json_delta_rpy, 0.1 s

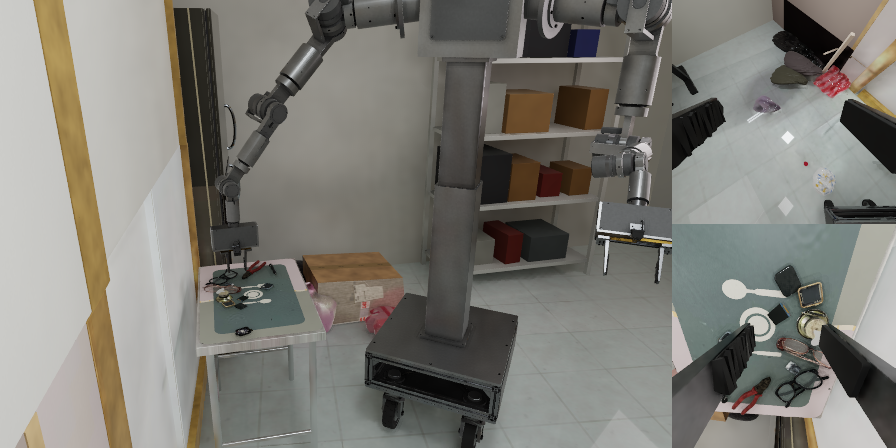R 460 -692 139, 0 0 -100, 69 -72 0, 53. L 621 522 434, 72 0 -70, -1 -100 -1, 96. Base. Camera 1843 357 930, -85 -40 -34, -42 91 0

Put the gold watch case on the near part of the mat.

{"right": {"position": {"x": 3.2, "y": -1.3, "z": -5.2}, "rotation": {"roll": 0.0, "pitch": 0.0, "yaw": 0.7}}, "left": {"position": {"x": -0.1, "y": 0.2, "z": -0.9}}}
